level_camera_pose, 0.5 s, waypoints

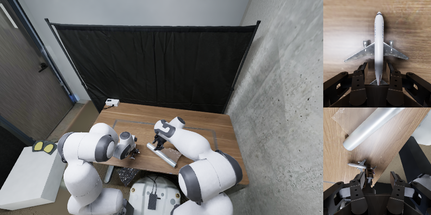R -25 960 498, -53 84 -13, 23 0 -97, 50. L -223 1124 505, 1 100 6, 100 -1 -8, 37. Camera 1151, 2 72 69, 100 -3 0
R494740375447584487523500403050 L444781376501600506600499492037

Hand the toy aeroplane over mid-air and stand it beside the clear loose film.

L445781376500600507600500492037
